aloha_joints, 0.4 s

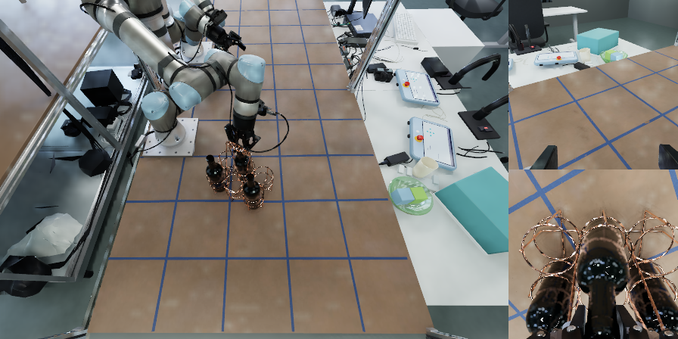R joints 50 -96 113 -111 -107 -102, 378 -613 241, -16 -26 -95, 88 -47 -2, 31. L joints -137 -98 -131 23 105 -8, 366 -99 289, 79 -45 -43, -50 -87 0, 88. Camera 441 -1060 896, -1 49 -87, 100 0 -1
[-2.393, -1.704, -2.291, 0.404, 1.826, -0.136, 1.00, 0.866, -1.680, 1.973, -1.929, -1.875, -1.782, 0.35]

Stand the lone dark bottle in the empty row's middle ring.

[-2.393, -1.704, -2.291, 0.404, 1.826, -0.136, 1.00, 0.870, -1.672, 1.973, -1.929, -1.881, -1.778, 0.48]
